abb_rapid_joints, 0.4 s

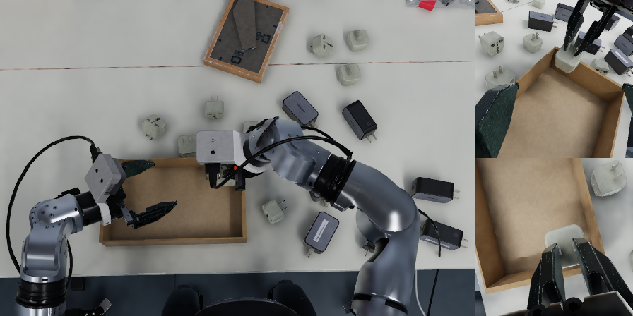R joints -88 -36 70 12 39 43 52, 305 25 93, -1 49 -87, 100 1 -1, 14. L joints -14 52 13 -15 -42 47 -60, 273 131 127, 39 -86 -32, -84 -48 26, 82. Camera 54 11 917, 31 -1 -95, -2 -100 0
T_ROB_R: MoveAbsJ [-87.6,-35.8,70.5,11.5,38.8,42.7,51.6], vmax, fine, tool0;
T_ROB_R: g_MoveTo 13.7;
T_ROB_L: MoveAbsJ [-14.3,51.9,12.7,-15.5,-42.4,46.7,-60.2], vmax, fine, tool0;
T_ROB_L: g_MoveTo 81.8;

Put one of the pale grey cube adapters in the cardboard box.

T_ROB_R: MoveAbsJ [-86.0,-34.5,71.2,14.3,37.3,40.0,50.8], vmax, fine, tool0;
T_ROB_R: g_MoveTo 0.0;
